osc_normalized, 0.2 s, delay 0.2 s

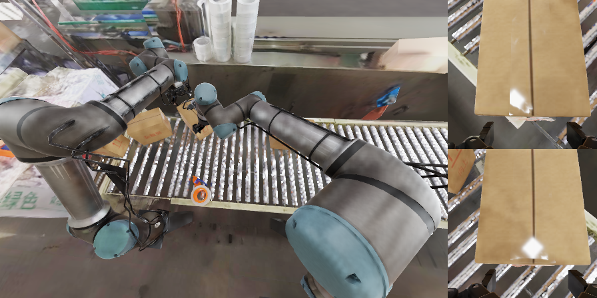R 535 182 128, 18 18 -97, 69 -73 0, 88. L 705 341 125, -19 -18 -97, -68 73 0, 88. Camera 148 27 740, 39 6 -92, 8 -100 -4

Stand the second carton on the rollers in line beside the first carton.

[0.022, 0.021, 0.010, 0.000, -0.010, -0.009, -1.00, -0.022, -0.029, 0.005, 0.002, 0.005, -0.010, -1.00]
